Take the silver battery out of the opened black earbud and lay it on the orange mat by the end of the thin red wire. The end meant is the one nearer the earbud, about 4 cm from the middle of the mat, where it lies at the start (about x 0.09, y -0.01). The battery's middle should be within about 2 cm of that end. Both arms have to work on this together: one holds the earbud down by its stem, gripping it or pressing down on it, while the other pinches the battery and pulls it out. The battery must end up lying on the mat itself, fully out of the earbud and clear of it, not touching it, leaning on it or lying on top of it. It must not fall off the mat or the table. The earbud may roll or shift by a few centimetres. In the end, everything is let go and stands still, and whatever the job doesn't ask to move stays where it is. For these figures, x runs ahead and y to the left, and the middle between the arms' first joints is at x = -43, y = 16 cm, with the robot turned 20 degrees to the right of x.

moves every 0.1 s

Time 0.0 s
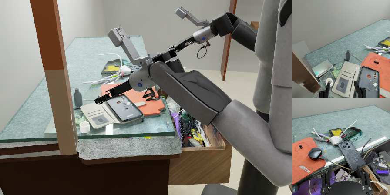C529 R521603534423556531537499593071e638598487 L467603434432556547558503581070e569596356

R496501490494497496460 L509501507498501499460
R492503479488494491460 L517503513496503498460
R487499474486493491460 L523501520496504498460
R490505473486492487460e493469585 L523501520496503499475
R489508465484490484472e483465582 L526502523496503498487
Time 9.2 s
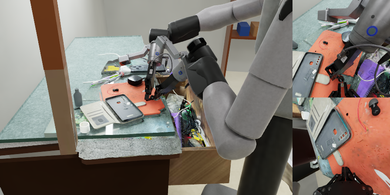C529 R498629471483574435517567572000e585558527 L509625474451578537574516565008e550596375

R501503502 L502492499
R501503502 L500495500
R501503502 L500497500
R501503502 L500497500
R501503502 L500498500
R501503502 L499498501
R501503502
R501503502
R501503502
R501503502
R500496502 L499497500
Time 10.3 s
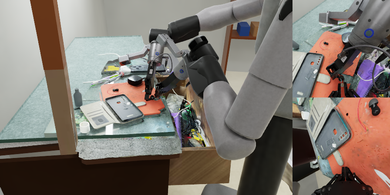C529 R498628471483574435518567572000e586558528 L509624474450578538574516565008e550595375

R499490503 L500496500
R503484511501498502500 L494496504499500496500
R507479517500496504500 L488496508497499492500
R510481526500495505500e512480517 L474494513496498491500
R511483530500495505500e512478517 L469495517497499491500e477490529
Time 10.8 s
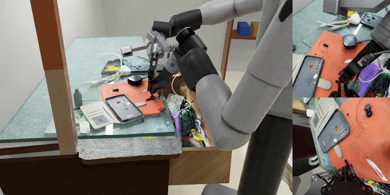C529 R501622480483574435510567574000e589553532 L504622478459584535576510565008e548595383

R509489526502497503500 L472495513497498495500
R510490523501498502500 L470495512496498497500
R512490523500496503500 L472500515496499494500
R512489529500497503500e511482512 L464498517495499494500e449465517
R507491517e505480509 L475498511497499497500e458469508
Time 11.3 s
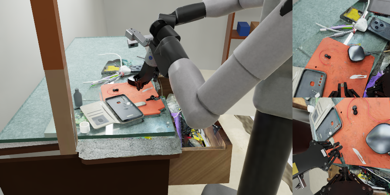C529 R507618492483575436504566575000e594547538 L491622486468590531576504565008e532585392

R507493521501498502500 L472500507497499499500
R509491520500496503500 L478508509496500495500
R509492523500498503500 L478508510496499495500e479475515
R505494515e504484505 L485504508498499497500e480477507
R504496512500498502500e501482504 L488505501498499498500
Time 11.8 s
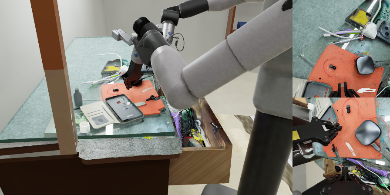C529 R511616501484575435498565576000e597540541 L481624490474593527575502566008e521574397

R504495512501497502500 L494507500498499497500
R503495511501498502500 L497508500498500496500
R503495509 L499506502498500497500e487483502
R502496507499499502500 L498506501498500498500e484480500
R502496507e499487501 L493504498498500499500
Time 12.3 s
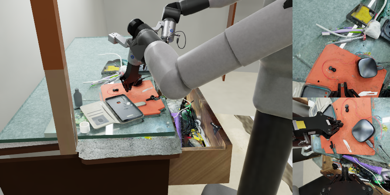C529 R513615506484575435493564576000e597537542 L480627491479594525575500566008e517568399

R501497504e498486501 L495503498
R500497503 L498505498
R498497498 L500507499e491487498
R499498497 L500506499e489484497
R499497497 L495502496
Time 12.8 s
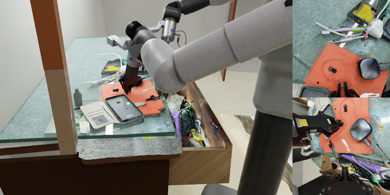C529 R513615507483575436493564577000e597534542 L480629491480595525575499566008e514564398

R499497497e498494500 L497501498
R499498498e498494500 L499502498
L499501498
hold
hold
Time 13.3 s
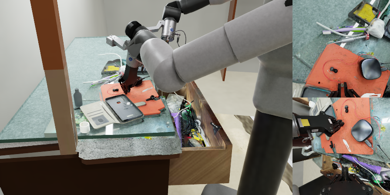C529 R513614507483575435493564576000e596532541 L480629490479595524575499566008e514564398

hold
R500500500500500500528 L500500500499500500514
R500499500500500501528 L500499500499500500508
R500499500500500501522 L500497501500500500505
R500500501501500500505 L500495501e492488498
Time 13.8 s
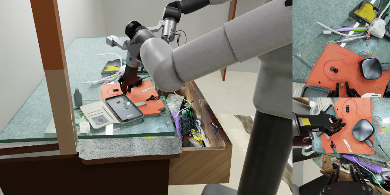C529 R513614507483574435493564576027e597532542 L480629490480595524575499567017e513563398

Re496492499 L502486499e489483496
Re495491498 L499479496
L499484498
L500487500
L501486499e491483497
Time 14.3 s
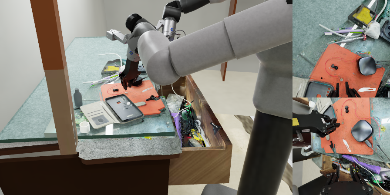C529 R513614507483575436493564577027e596530541 L480623489480595523574500567017e510558396

L501485499e490479496
L497487498
Re495492498 L499490499
Re495491498 L500491499
L500491499e494486498
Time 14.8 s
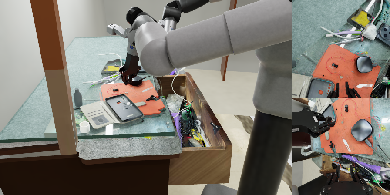C529 R513614507483575436493564577027e595528541 L481617489480595524575499567017e507552395

L500491499e494484498
L498492499
L499496500
L500498500
hold
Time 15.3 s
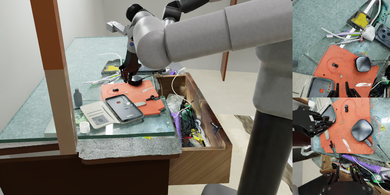C529 R513614507483575436493564577027e595528541 L481615488479595524575499567017e506548395

hold
hold
hold
hold
hold
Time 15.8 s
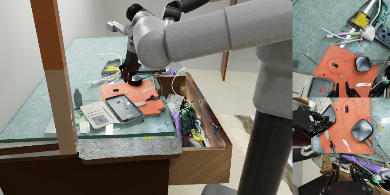C529 R513614507483575436493564577027e594528541 L481615488479595524575500567017e506548395

hold
hold
hold
hold
hold
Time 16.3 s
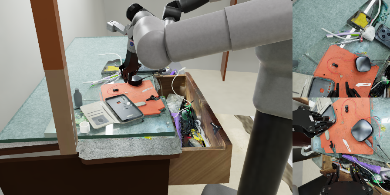C529 R513614507483575436493564577027e594528541 L481615488479595524575500567017e506548395

hold
hold
hold
hold
hold
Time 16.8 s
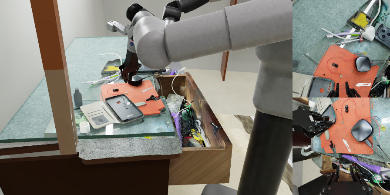C529 R513614507483575436493564577027e594528541 L481615488479595524575500567017e506548395

done
